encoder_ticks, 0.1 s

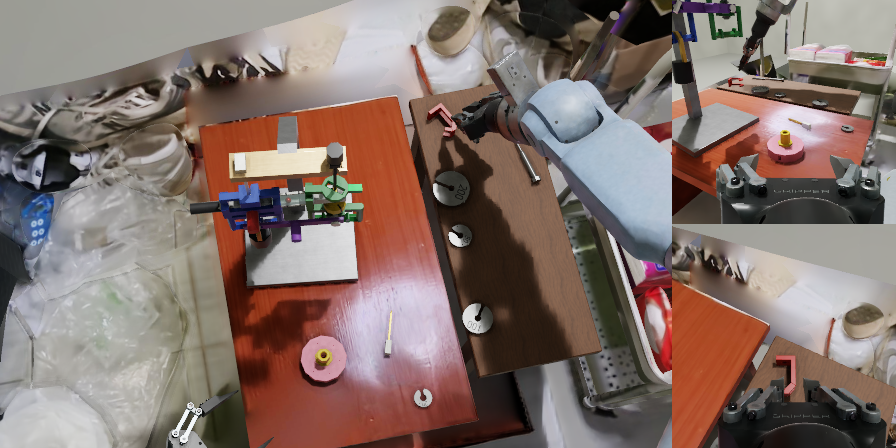R joints -3 51 -53 54 64 -30 -12, 656 -259 65, 44 25 -86, 50 -87 0, 21. L joints 71 -31 26 -94 -24 -32 5, 240 105 87, 49 -80 -35, -86 -52 -1, 79. Camera 108 6 1352, 30 -4 -95, -13 -99 0
2009,2629,1440,2666,2775,1708,1913,21,2854,1699,2349,981,1778,1684,2109,79

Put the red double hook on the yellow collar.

2008,2643,1437,2641,2773,1715,1905,20,2854,1699,2349,981,1778,1684,2109,80
